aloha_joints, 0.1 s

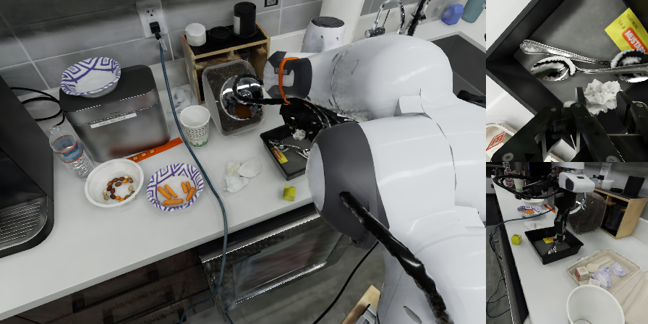R joints -35 27 -7 -99 5 127 16, 500 -434 69, 0 2 -100, 88 48 1, 34. Camera 165 112 759, 43 -41 -80, -68 -73 0
[-0.614, 0.466, -0.123, -1.735, 0.093, 2.210, 0.278, 0.39]

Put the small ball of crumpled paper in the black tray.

[-0.609, 0.536, -0.127, -1.723, 0.090, 2.276, 0.301, 0.00]
